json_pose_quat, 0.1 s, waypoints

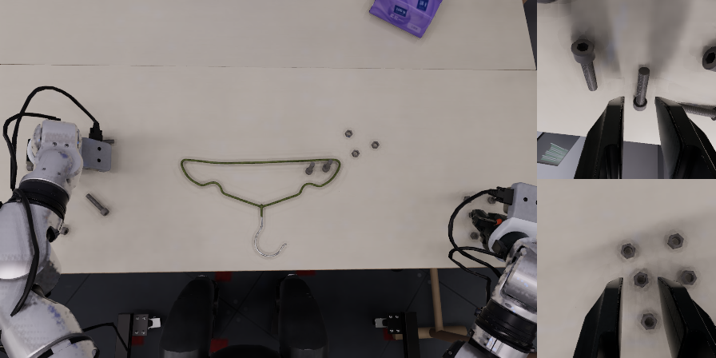R 325 -364 44, 58 -3 -82, -7 -100 -1, 25. L 301 409 28, -3 50 -87, -98 -19 -8, 22. Camera 151 24 719, 26 -1 -97, 15 -99 5
{"right": {"position": [0.325, -0.364, 0.044], "rotation": [0.006, 0.953, -0.036, 0.302], "gripper": 0.025}, "left": {"position": [0.301, 0.409, 0.028], "rotation": [0.192, -0.753, 0.605, 0.173], "gripper": 0.022}}

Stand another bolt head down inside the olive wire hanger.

{"right": {"position": [0.326, -0.363, 0.044], "rotation": [0.004, 0.952, -0.032, 0.303]}, "left": {"position": [0.298, 0.415, 0.029], "rotation": [0.193, -0.758, 0.597, 0.176]}}
